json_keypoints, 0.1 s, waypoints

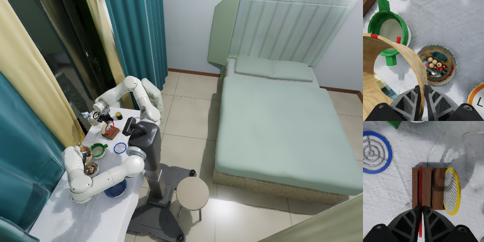R 439 -277 184, 8 0 -100, 97 -25 7, 4. L 456 120 216, 19 -24 -95, -58 75 -31, 3. Camera -374 658 1519, 10 -62 -78, -99 -16 0
{"right": {"points": [429.5, -277.4, 304.1, 427.2, -273.9, 183.6, 450.0, -279.8, 185.3]}, "left": {"points": [432.9, 149.5, 330.0, 449.4, 128.9, 212.3, 462.9, 111.5, 219.6]}}

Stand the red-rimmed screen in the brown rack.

{"right": {"points": [432.7, -282.0, 291.5, 428.6, -279.4, 171.1, 447.9, -284.6, 172.0]}, "left": {"points": [432.9, 150.1, 329.8, 450.4, 127.6, 212.8, 462.1, 112.7, 219.2]}}
